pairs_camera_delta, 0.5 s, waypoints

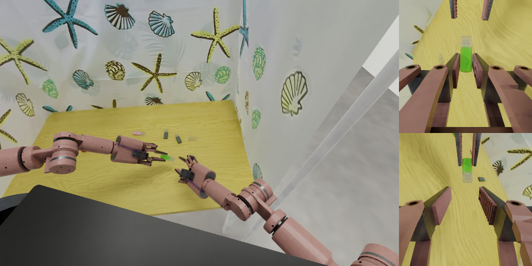R -74 122 735, -53 -19 83, 32 -95 -2, 42. L -148 93 756, 67 23 70, -31 95 -1, 19. Base. Head 15 50. Camera 728, 0 -64 -77

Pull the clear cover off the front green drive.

R: position x=-27 y=-14 z=+11 rotation rx=-0.2 ry=-0.4 rz=+0.5 grip=+1 | L: position x=+1 y=+0 z=-2 rotation rx=+1.7 ry=+0.7 rz=+0.9 grip=-6 | head pan=+0.0 tilt=-0.2
